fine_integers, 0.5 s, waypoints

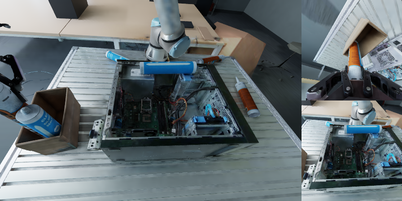R 563 -420 229, 49 47 -74, -69 72 0, 48. Camera 737 -123 486, -60 11 -80, 5 99 10
56325,-41987,22904,-9004,22548,3523,4782

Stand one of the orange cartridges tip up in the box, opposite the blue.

57084,-42261,19199,-9012,22537,3520,3605
